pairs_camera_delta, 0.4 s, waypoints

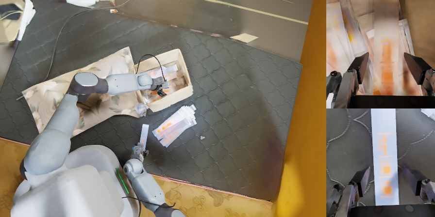R -147 274 1277, 5 -15 99, 99 15 -3, 61. L 18 -131 1323, 44 8 90, 17 97 -17, 62. Camera 1321, 0 -16 -99

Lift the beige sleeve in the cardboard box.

R: position x=+0 y=+1 z=+6 rotation rx=+0.0 ry=+0.1 rz=-0.1 grip=-1 | L: position x=-2 y=+1 z=+7 rotation rx=+0.0 ry=-0.2 rz=+0.2 grip=-1
